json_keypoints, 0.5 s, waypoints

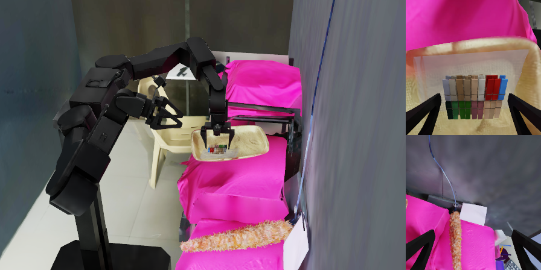R 346 -300 400, 94 1 -33, 11 -95 29, 99. L 437 60 53, 3 -29 -96, -100 -4 -2, 86. Camera 546 -1488 1166, -9 82 -56, 99 11 0
{"right": {"points": [232.9, -300.6, 439.5, 339.6, -242.8, 382.6, 352.8, -356.2, 417.3]}, "left": {"points": [433.9, 95.2, 167.4, 384.6, 57.9, 51.7, 490.4, 62.1, 53.8]}}

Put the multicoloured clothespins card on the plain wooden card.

{"right": {"points": [231.9, -298.2, 440.3, 338.6, -240.6, 383.3, 351.7, -353.7, 417.9]}, "left": {"points": [432.9, 107.8, 230.8, 383.6, 70.0, 115.1, 490.0, 74.8, 117.2]}}
